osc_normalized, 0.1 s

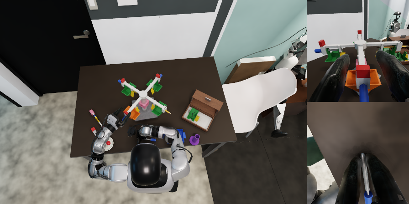R 239 62 18, 1 23 -97, 99 -13 -2, 7. L 321 127 263, 79 -61 -2, -61 -79 0, 42. Camera -102 -7 1198, 45 -2 -89, -4 -100 1

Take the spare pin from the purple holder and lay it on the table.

[-0.002, -0.001, -0.003, 0.000, 0.000, 0.000, 1.00, 0.000, 0.000, 0.000, 0.000, 0.000, 0.000, -0.18]
